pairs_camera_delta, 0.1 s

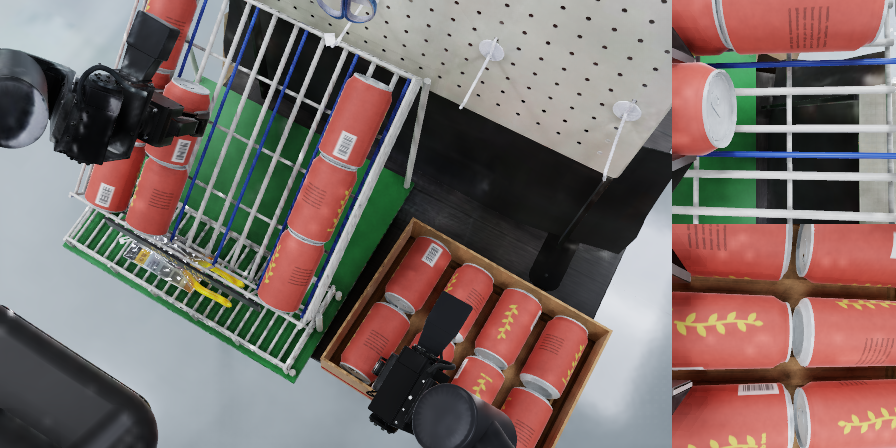R 109 231 1041, 14 19 97, 84 49 -22, 71. L -216 -160 1012, 28 -21 94, 88 45 -16, 63. Camera 1111, 0 -41 -91

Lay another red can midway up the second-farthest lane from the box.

R: position x=+2 y=+5 z=+19 rotation rx=-0.1 ry=+0.0 rz=+0.1 | L: position x=+3 y=-1 z=+15 rotation rx=-0.1 ry=-0.1 rz=-0.1 grip=-41
